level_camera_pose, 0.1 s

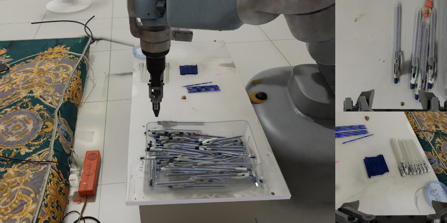R 155 432 1119, -51 78 -36, -85 -41 32, 104. L -34 547 695, -1 100 0, 0 0 -100, 64. Camera 609, 0 63 78, 100 1 0
R539608530449578464415459532104 L492637424499600500500500400064

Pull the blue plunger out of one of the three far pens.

R539608530449578463415459533104 L492639424500600500499500400054
